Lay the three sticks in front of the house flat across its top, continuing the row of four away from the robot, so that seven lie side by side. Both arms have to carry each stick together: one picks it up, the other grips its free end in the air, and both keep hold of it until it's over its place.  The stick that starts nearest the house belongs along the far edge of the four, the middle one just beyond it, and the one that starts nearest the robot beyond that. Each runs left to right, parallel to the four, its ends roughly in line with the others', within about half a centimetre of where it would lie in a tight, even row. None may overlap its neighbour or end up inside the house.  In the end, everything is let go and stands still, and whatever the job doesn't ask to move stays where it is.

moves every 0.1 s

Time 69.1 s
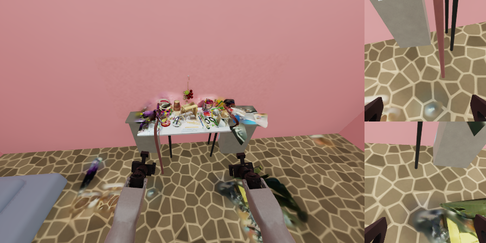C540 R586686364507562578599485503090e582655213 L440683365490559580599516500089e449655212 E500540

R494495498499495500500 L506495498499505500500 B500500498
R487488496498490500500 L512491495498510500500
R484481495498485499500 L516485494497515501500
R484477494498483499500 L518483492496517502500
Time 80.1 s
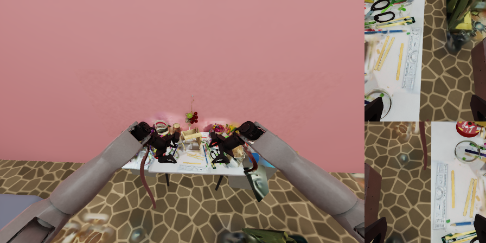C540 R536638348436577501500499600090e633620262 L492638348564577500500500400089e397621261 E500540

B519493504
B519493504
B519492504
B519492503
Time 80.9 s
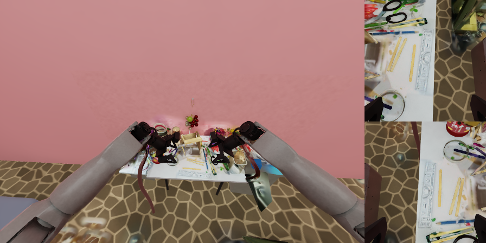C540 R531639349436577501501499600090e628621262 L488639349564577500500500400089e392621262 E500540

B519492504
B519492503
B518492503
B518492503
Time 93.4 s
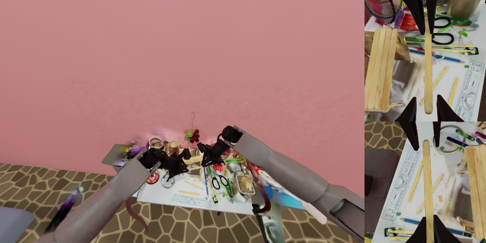C540 R525651337445580475480517597008e624618268 L505651333569571517523501403021e401634240 E500540

L506505499
L504503500
L501501500
hold
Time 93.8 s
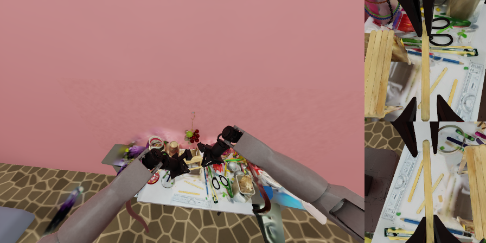C540 R525651337445580475480517597008e624618268 L506652333569571516523500403021e402635240 E500540

hold
L500500500500500500487
L500500500500500500487
L500500500500500500494
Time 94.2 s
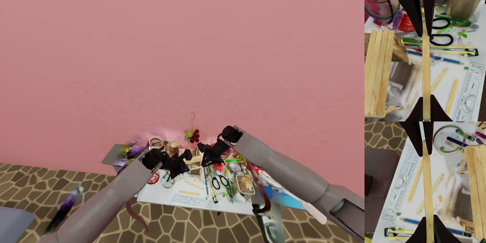C540 R525651337445580475480517597008e624618268 L506652333569571517523500403008e402635240 E500540

hold
hold
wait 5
R497500507504501502500 L497500508504501501500
R494500515508501503500 L494499516508501502500
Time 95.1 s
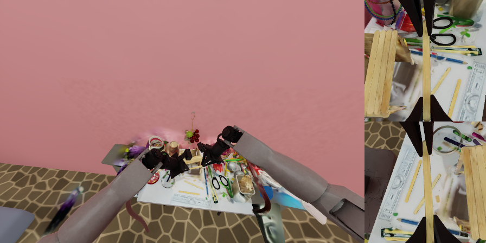C540 R524651339444580478480513597008e624618269 L506652335568570519523504403008e402635241 E500540

R491500523511501504500 L490499524511501504500
R489500527513502505500 L489498527513501505500
R492500517508501503500 L492499517508501503500
R494501513507501503500 L493500513506502503500
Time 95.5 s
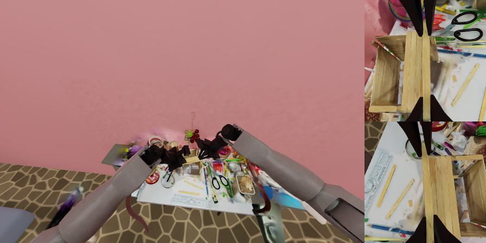C540 R521651348440579491482497598008e622619269 L503651344565570530522520404008e401633244 E500540

R494502515508501503500 L494501515507502503500
R493502516508501503500 L493501516508502503500
R495501511506500502500 L494500511506501502500
R498503508504500501500 L497502509504500502500
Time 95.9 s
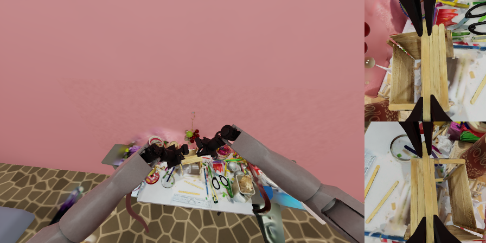C540 R519651353437578499483487598008e620620269 L501652350563569535520530407008e401632245 E500540

R499504507503501501500 L499504507502500502500
R500505508 L500505507502501501500
R501505507502500501500 L499505507502501501500
R501505507503500501500 L499505507502500501500
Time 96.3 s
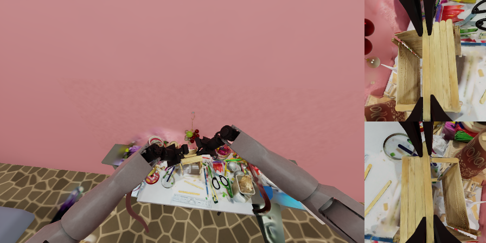C540 R519653356436577502483484597008e619621269 L500653352563568537519533408008e401632246 E500540

R501505507 L500504506502500502500
R501504505502501500500 L500504505
R501502504 L499502503
L499502500
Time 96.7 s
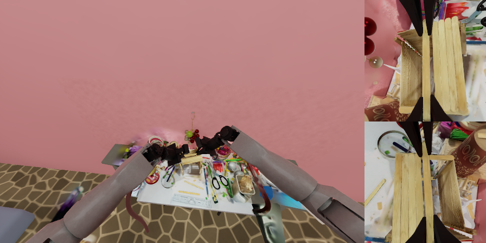C540 R519654357436576504484482597008e619621269 L500654354562569539519535408008e402632247 E500540

hold
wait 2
R501501500500500500513
R501501500500500500513
R500500499500500500508
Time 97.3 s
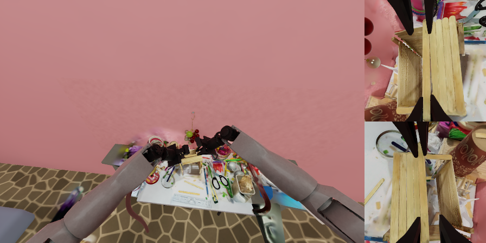C540 R519653358436576504484481597020e619621269 L501654353562569538518534408008e402632247 E500540

R500501498 L499499501
R500501499 L499499502
R499502499
R501496499
R505492500
R511488500 L500498500497500498500
R517486502 L500499500493500497500
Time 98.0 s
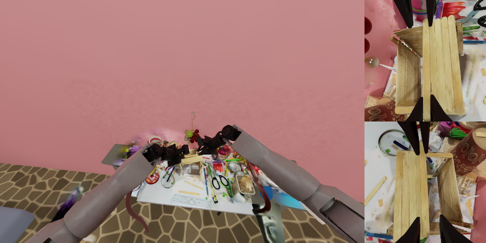C540 R521652357436577504484481597020e620621269 L500655353562570535518531407008e402632247 E500540

R518488502 L500499501492500497500
R515491502 L500498504494500498500
R507494500 L501497502496500499500
R502496500 L500498502492500497500
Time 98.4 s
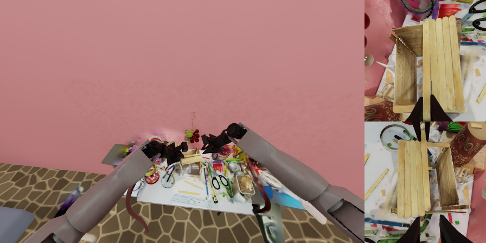C540 R527650358436577504485482597020e623619268 L500655353564571529518522404008e403631250 E500540

R499497500 L501499501486500495500
R499497500 L500499504484500495500
R499497499 L501496505485500495500
R499498500 L502499504492500497500
